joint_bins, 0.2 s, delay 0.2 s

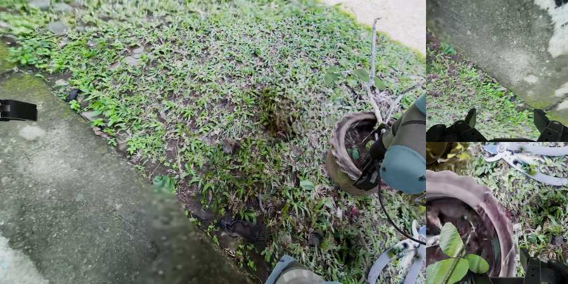R joints 53 -104 127 -112 -90 -94, 362 -412 153, -2 2 -100, -84 54 3, 60. L joints 71 -126 111 -102 -81 -16, 375 361 419, 47 0 -88, 1 100 1, 87. Camera 66 1 884, 48 -2 -88, -1 -100 2

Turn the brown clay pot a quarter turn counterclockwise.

128 123 115 147 128 128 255 128 128 128 128 128 128 254
